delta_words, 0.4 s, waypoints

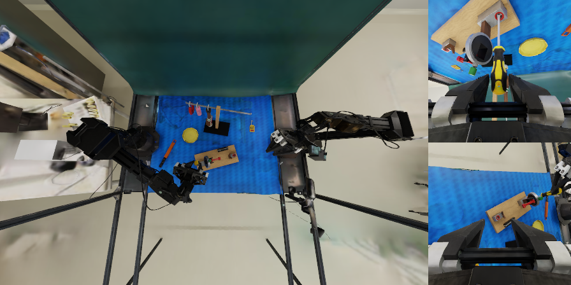R 260 531 64, -55 69 -47, -83 -52 21, 44. L -86 606 14, 19 82 55, -95 0 32, 28. Camera 802, 0 98 20, 100 0 0

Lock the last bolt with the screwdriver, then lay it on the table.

R down 1 cw 1 open 1 L left 3 down 4 near 2 cw 19 close 14
